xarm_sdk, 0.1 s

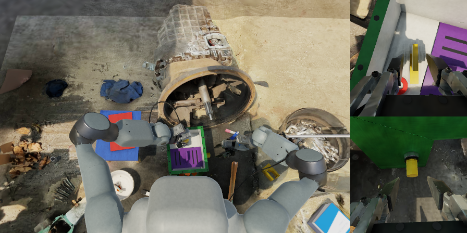R 399 -187 103, -6 67 -74, 100 9 0, 47. L 447 -19 148, 17 -40 -90, -92 -38 -1, 37. Camera 7 17 1583, 38 1 -93, 2 -100 -1
right.set_servo_cartesian([399.2, -186.6, 102.6, -179.9, -42.1, 95.3])
right.set_gripper_position(396)
left.set_servo_cartesian([447.2, -19.0, 148.0, -179.5, -26.0, -67.7])
left.set_gripper_position(310)

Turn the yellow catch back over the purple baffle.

right.set_servo_cartesian([399.3, -186.7, 102.8, -179.8, -42.1, 95.2])
right.set_gripper_position(397)
left.set_servo_cartesian([446.3, -19.8, 145.2, -179.6, -25.5, -68.2])
left.set_gripper_position(312)
